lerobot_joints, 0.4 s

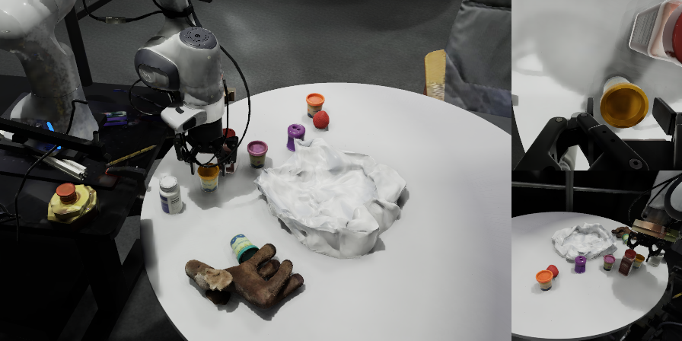R joints 0 10 -5 -160 5 171 70, 369 -40 53, 0 0 -100, 99 17 0, 68. Camera 701 -905 906, -18 71 -68, 97 25 0
{"j1.pos": 0.3, "j2.pos": 10.4, "j3.pos": -5.3, "j4.pos": -159.9, "j5.pos": 5.0, "j6.pos": 171.3, "j7.pos": 69.8, "grip.pos": 77}

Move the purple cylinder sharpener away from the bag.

{"j1.pos": 4.6, "j2.pos": -4.0, "j3.pos": -5.3, "j4.pos": -156.3, "j5.pos": -1.3, "j6.pos": 153.1, "j7.pos": 70.2, "grip.pos": 77}
